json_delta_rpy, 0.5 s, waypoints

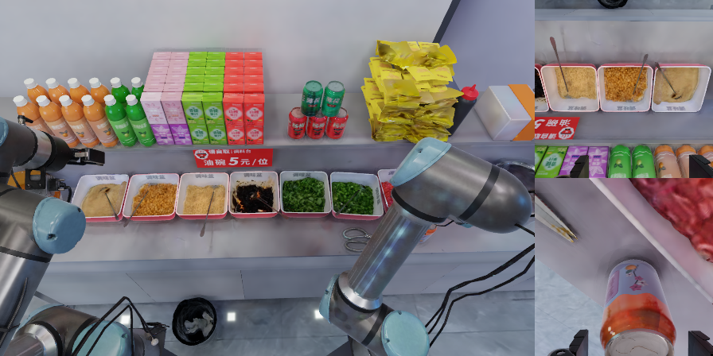R 404 -640 101, -33 -32 -89, 70 -71 0, 87. L 377 410 546, 50 0 -87, -1 100 -1, 88. Camera -115 -7 1170, 57 -3 -82, -3 -100 2

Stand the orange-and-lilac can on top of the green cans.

{"right": {"position": {"x": 1.3, "y": 1.6, "z": -21.9}, "rotation": {"roll": 1.8, "pitch": -1.7, "yaw": 0.0}}}
